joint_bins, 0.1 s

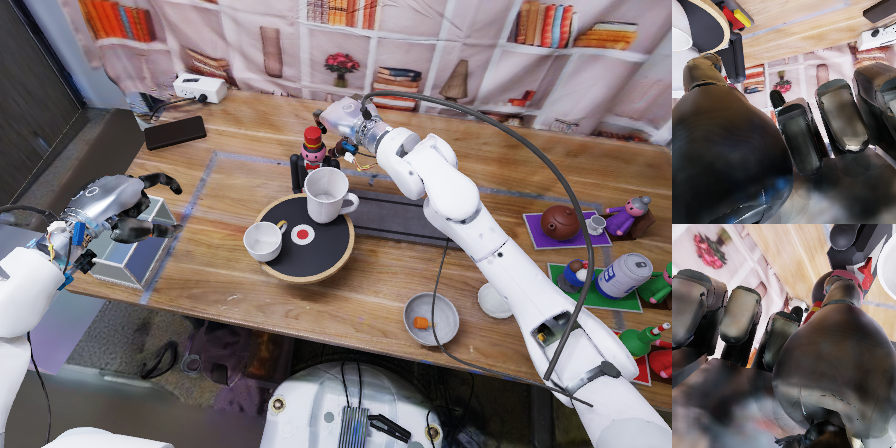R joints -14 -18 -47 -97 -61 -2 35, 635 144 253, 18 48 -86, -79 -44 -42, 35, tips 42 -144 239, 43 -189 238, 36 -145 142, 59 -145 137, 72 -151 118. L joints 93 24 -47 -130 22 -19 -31, 403 383 271, 38 -40 -83, 91 31 27, 59, tips -50 140 227, -49 210 224, -21 160 127, 2 159 126, 18 171 111. Camera 30 28 884, 54 9 -84, 16 -99 0

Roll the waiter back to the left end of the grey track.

128 123 133 121 133 130 134 163 127 132 129 127 123 129 128 128 128 128 128 128 128 128 128 128 128 128 128 128 128 128 163 128 128 128 128 128 128 128 128 128 128 128 128 128 128 128
